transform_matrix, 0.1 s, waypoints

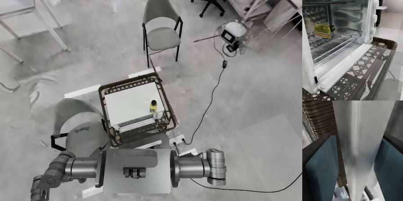R 134 -65 11, 57 72 -40, -44 -14 -89, 27. L 108 231 224, 76 -64 -6, -65 -76 -2, 82. Camera 59 -47 1412, 34 -1 -94, 0 -100 2
right matrix: 0.693 -0.438 0.572 0.134 -0.682 -0.142 0.717 -0.065 -0.233 -0.887 -0.397 0.011; gripper: 0.027
left matrix: 0.036 -0.647 0.762 0.108 -0.050 -0.763 -0.645 0.231 0.998 -0.015 -0.060 0.224; gripper: 0.082

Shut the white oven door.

right matrix: 0.693 -0.439 0.573 0.129 -0.684 -0.148 0.714 -0.065 -0.229 -0.886 -0.403 0.041; gripper: 0.026
left matrix: 0.046 -0.646 0.762 0.108 -0.058 -0.763 -0.644 0.231 0.997 -0.014 -0.073 0.224
